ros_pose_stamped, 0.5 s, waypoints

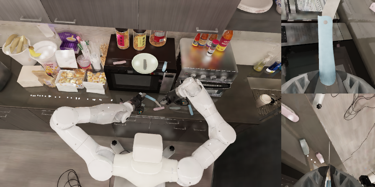R 437 -76 195, -12 64 -76, -87 30 39, 1. L 475 32 208, 74 -52 -42, -32 27 -91, 20. Camera -84 34 1216, 50 3 -87, 10 -100 2
right_pose: {position: {x: 0.4374, y: -0.0765, z: 0.1947}, orientation: {x: -0.497, y: 0.795, z: 0.324, w: 0.127}}
right_gripper: {position: 0.0011}
left_pose: {position: {x: 0.4747, y: 0.0317, z: 0.2084}, orientation: {x: -0.375, y: 0.755, z: -0.473, w: 0.258}}
left_gripper: {position: 0.0205}

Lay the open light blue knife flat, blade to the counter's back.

right_pose: {position: {x: 0.4403, y: -0.0774, z: 0.1985}, orientation: {x: -0.513, y: 0.803, z: 0.292, w: 0.082}}
right_gripper: {position: 0.0000}
left_pose: {position: {x: 0.4798, y: 0.0223, z: 0.2276}, orientation: {x: -0.289, y: 0.803, z: -0.425, w: 0.302}}
left_gripper: {position: 0.0000}
